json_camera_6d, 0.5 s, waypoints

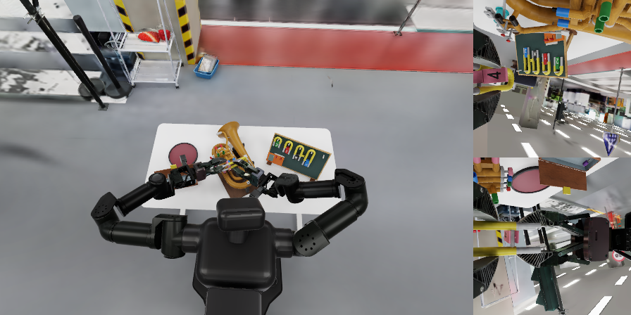R -16 35 1255, -82 -44 36, 4 -68 -73, 46. L -58 29 1256, 89 -29 34, 5 -68 -73, 32. Camera 1415, -1 -47 -88
{"right": {"position": [-0.016, 0.035, 1.255], "rotation": [-0.566, 0.587, -0.579, 0.043, -0.680, -0.732], "gripper": 0.046}, "left": {"position": [-0.058, 0.029, 1.256], "rotation": [-0.446, -0.668, 0.596, 0.053, -0.684, -0.727], "gripper": 0.032}}

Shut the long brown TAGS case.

{"right": {"position": [-0.016, 0.034, 1.255], "rotation": [-0.565, 0.591, -0.576, 0.040, -0.677, -0.735], "gripper": 0.032}, "left": {"position": [-0.115, 0.017, 1.275], "rotation": [-0.457, -0.705, 0.541, 0.186, -0.671, -0.717], "gripper": 0.033}}
